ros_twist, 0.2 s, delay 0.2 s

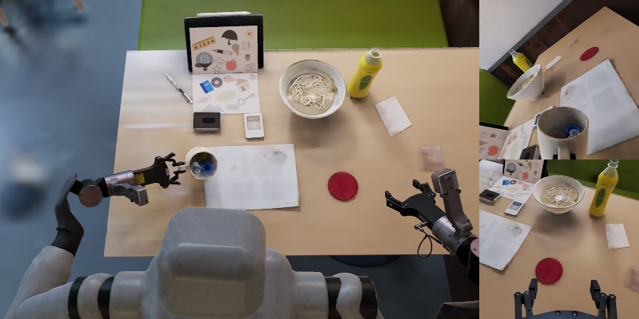R 262 -431 260, 75 31 -58, 38 -92 0, 71. L 380 133 96, 37 -88 -29, -79 -14 -60, 15. Camera -49 -28 1262, 36 -1 -93, 0 -100 1

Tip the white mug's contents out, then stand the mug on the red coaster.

right_twist: {linear: {x: 0.000, y: 0.000, z: 0.000}, angular: {x: 0.00, y: 0.00, z: 0.00}}
right_gripper: {position: 0.071}
left_twist: {linear: {x: 0.072, y: -0.113, z: -0.004}, angular: {x: 0.29, y: -0.59, z: -0.31}}
left_gripper: {position: 0.000}
